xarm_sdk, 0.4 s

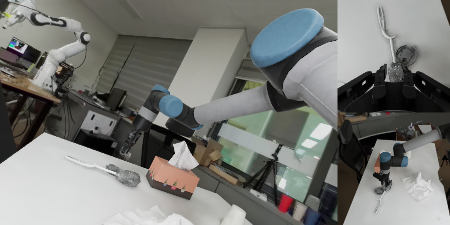R 757 312 128, 6 6 -100, 90 -43 3, 32. Camera 54 472 300, 94 -34 7, -33 -83 45
arm.set_servo_cartesian([757.3, 311.8, 128.0, 178.5, -4.8, 64.6])
arm.set_gripper_position(318)

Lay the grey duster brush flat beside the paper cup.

arm.set_servo_cartesian([779.8, 368.5, 83.9, 180.1, -2.2, 74.6])
arm.set_gripper_position(321)
